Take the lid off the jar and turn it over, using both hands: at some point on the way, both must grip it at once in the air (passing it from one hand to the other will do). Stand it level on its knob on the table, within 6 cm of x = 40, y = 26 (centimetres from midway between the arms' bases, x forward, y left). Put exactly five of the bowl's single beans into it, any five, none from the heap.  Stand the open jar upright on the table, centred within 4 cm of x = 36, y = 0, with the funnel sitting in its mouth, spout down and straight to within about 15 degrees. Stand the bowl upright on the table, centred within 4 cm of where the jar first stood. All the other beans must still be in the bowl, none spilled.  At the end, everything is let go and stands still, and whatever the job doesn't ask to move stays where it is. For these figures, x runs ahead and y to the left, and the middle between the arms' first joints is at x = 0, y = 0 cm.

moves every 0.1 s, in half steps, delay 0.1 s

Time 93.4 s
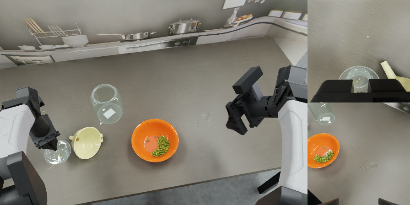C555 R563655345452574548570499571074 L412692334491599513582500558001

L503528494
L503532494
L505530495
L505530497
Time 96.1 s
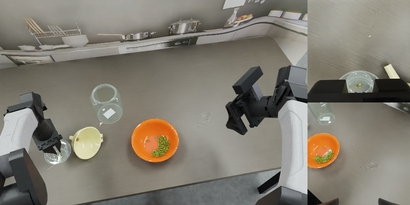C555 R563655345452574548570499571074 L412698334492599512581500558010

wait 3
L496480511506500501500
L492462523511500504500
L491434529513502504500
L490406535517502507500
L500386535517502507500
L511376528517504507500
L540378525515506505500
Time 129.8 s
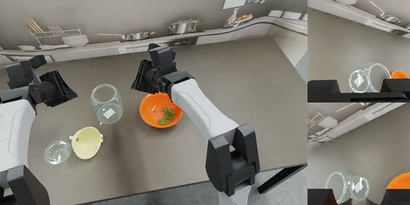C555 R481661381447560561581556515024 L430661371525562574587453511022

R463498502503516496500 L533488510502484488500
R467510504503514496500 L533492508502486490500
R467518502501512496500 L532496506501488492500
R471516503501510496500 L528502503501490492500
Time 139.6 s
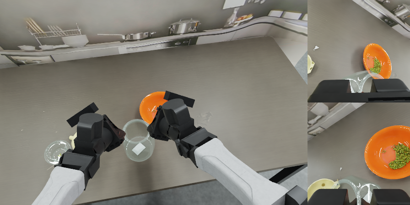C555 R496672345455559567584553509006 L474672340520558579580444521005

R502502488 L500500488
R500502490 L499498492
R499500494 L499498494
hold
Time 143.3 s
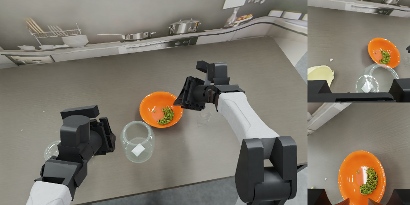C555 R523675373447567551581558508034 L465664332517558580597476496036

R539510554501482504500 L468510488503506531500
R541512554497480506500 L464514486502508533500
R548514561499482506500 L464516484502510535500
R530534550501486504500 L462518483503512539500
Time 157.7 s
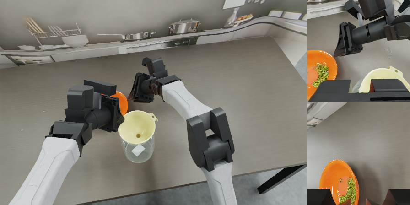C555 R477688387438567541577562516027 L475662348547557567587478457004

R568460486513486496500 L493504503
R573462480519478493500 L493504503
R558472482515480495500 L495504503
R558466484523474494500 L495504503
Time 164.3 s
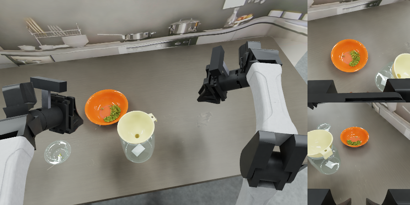C555 R537655366421557521525499597027 L441653341534564569593484468027

L433470468510502510500
L455466478511504508500
L456464482513506508500
L449466479513506508500
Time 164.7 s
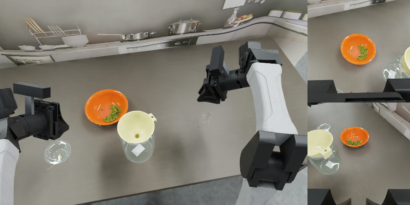C555 R537655366421557521525499597027 L431654336532566569594486470027

L429470477510502510500
L450474485510504510500
L453478488510506510500
L446488482506506509500
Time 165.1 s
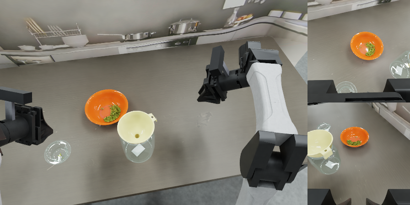C555 R537655366421557521525499597027 L420653332528565571595489472027

L429492477505504509500
L442490484506506509500
L444488484506506509500
L441488479508506510500
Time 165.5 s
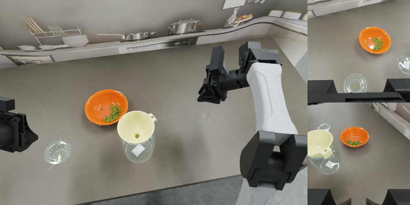C555 R537655366421557521525499597027 L409655328525567570596491474027

L429488477508504512500
L446490482506506511500
L453488488506506511500
L459486489506506509500
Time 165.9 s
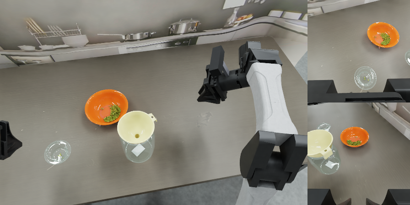C555 R537655366421557521525499597027 L399656323522567571597494475027

L457486488506504509500
L463488491507504507500
L472488495507506507500
L478486496505506507500
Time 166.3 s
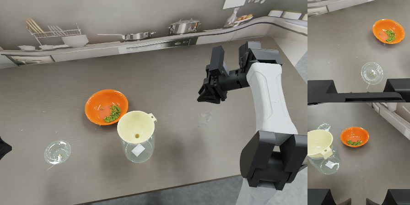C555 R537655366421557521525499597027 L392657320520567571597497476027

L484484499505504505500
L484484499505504505500
L484484499505502505500
L484486499505502505500
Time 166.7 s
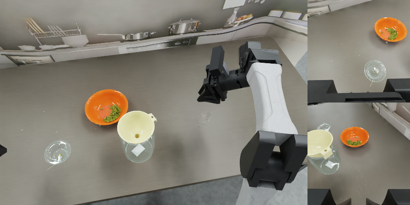C555 R537655366421557521525499597027 L388657319520567571597498475027

L484486499503502505500
L487484502504504503500
L493484503504504503500
L497484506506504503500
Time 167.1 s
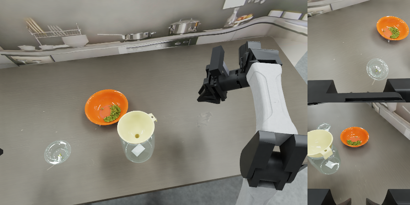C555 R537655366421557521525499597027 L386657318519568571597498475027

L501484506506502503500
L501484504
L501484504
L501484504
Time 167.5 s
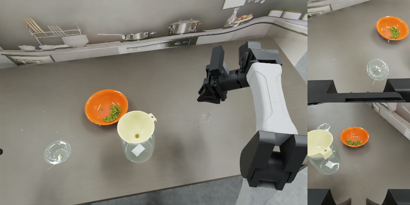C555 R537655366421557521525499597027 L386657318520567571597499475027

L499486504
L500490502
L502492500
L500494500
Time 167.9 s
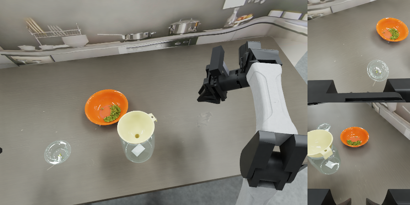C555 R537655366421557521525499597027 L386656319520566572597499474027

L500494500
L500494500
L502496498
hold
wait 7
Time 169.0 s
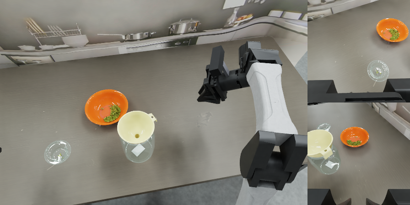C555 R537655366421557521525499597027 L386655319519566573597500474027

hold
hold
hold
hold
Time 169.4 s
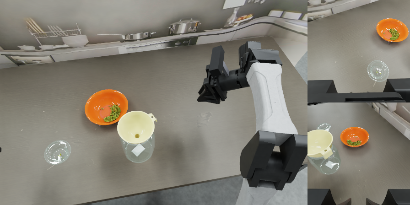C555 R537655366421557521525499597027 L386655319519566573597501474027

hold
hold
hold
hold
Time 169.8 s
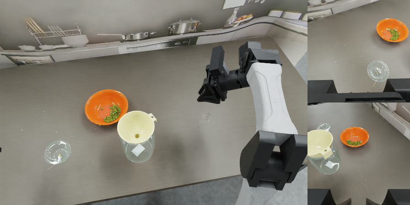C555 R537655366421557521525499597027 L386655319519566573597501474027

done
